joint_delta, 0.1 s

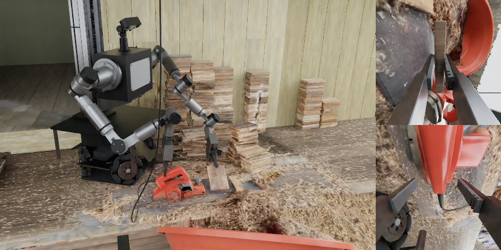R joints 133 -87 -122 -83 28 125 9, 302 -197 140, -11 -5 -99, 45 -89 0, 60. L joints -141 -121 -10 -47 9 67 39, 506 31 92, 43 -78 -45, 22 -40 89, 12. Camera 942 -1615 951, -32 88 -34, 94 34 0

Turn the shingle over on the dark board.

R500500500500500500500499 L502528471553516470524488
